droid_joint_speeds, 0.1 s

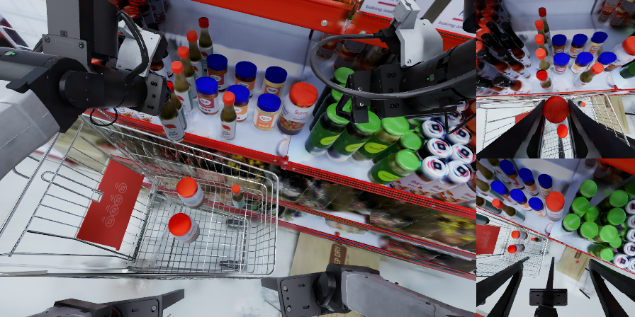R joints -12 78 97 -84 -7 -12, 277 -269 311, 45 2 -89, 2 -100 -1, 98. L joints -16 88 78 -36 6 6, 407 92 236, 63 -29 -72, -42 -91 0, 33. Camera 61 -9 583, 45 -11 -88, -12 -99 6

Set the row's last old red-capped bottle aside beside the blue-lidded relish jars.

[0.00, 0.00, 0.00, 0.00, 0.00, 0.00, 0.00, -0.30, 0.36, 0.35, -0.01, -0.17, -0.23, 1.00]
